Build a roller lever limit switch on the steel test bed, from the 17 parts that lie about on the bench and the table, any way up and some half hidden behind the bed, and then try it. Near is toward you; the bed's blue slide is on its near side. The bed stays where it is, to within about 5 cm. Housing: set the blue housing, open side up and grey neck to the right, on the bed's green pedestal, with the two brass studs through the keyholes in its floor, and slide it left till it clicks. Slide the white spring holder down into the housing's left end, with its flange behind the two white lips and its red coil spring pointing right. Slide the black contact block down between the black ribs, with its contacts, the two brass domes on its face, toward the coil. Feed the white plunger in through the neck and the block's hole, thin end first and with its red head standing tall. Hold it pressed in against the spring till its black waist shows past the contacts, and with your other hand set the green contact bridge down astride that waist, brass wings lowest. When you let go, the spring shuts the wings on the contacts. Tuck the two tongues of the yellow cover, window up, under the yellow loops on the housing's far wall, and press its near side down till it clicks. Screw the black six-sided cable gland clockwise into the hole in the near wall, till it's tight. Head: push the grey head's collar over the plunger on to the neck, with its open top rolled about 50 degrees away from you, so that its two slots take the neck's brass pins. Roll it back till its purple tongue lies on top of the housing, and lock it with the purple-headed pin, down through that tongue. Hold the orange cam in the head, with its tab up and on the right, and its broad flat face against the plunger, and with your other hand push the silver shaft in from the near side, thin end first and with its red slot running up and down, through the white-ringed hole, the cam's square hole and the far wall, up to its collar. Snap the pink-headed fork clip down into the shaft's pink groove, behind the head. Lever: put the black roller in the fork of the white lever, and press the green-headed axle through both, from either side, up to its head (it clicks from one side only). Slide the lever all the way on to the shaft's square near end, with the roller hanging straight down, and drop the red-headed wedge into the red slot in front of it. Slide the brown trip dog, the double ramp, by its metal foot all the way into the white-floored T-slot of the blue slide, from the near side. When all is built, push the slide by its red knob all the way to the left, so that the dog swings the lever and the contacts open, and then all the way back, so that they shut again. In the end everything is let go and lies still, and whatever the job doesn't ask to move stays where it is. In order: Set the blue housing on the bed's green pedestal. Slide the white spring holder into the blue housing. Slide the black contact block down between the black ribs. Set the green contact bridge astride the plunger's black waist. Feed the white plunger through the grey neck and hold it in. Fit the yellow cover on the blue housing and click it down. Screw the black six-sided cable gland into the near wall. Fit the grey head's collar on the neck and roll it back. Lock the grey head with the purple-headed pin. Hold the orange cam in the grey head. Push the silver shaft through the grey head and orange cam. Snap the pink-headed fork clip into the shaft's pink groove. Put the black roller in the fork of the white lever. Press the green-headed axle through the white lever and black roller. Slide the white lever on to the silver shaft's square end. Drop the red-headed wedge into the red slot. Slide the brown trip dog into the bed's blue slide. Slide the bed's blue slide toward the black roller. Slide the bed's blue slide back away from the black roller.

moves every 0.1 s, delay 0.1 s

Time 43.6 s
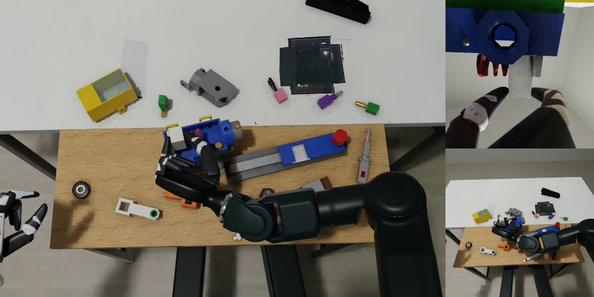C573 R480711317475500597403505475023e572688280 L425698285584501554456444570016e377684193

R498505498
R498505497
R499506497
R499507497
R499508497
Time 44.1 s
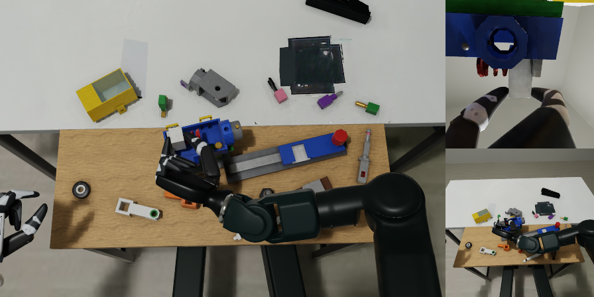C573 R480712317475499597403504475023e572689279 L425698285584501554456444570016e377684193

R500510497
R500510497
R500509498
R500510498
R500512498
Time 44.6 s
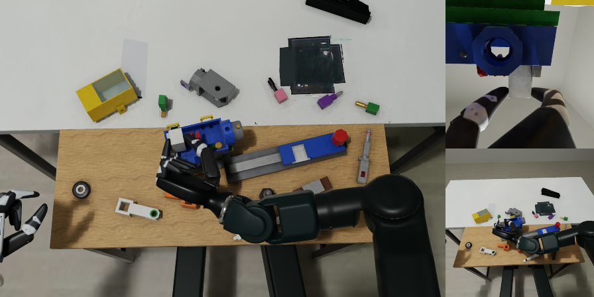C573 R479713317474499597403503474023e571691279 L425698285584501554456444570016e377684193

R500513498
R500513498499498500490
R501512498
R501510498
R499507498
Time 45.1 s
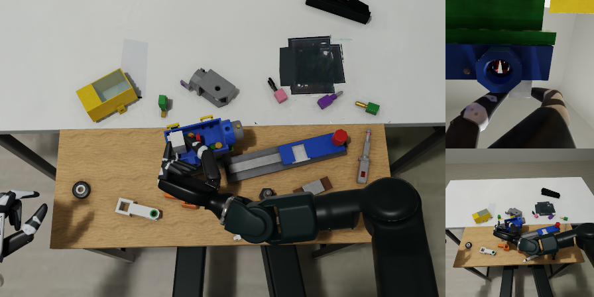C573 R480717317474499596404503474023e572693278 L425698285584501554456444570016e377684193

R499508498
R499508498
R500507498
R500507498
R500506498
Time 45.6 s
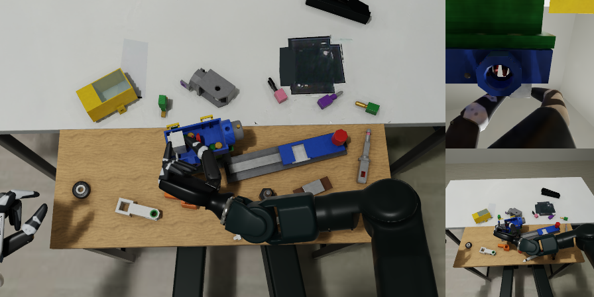C573 R480717317473499596404502473023e572694278 L425698285584501554456444570016e377684193

R500506498
R500506498
R500506498
R500506498
R500505498
R500500500500500500490
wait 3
R500499500
R499498500
R499498500500500500531
R500498500500500500531
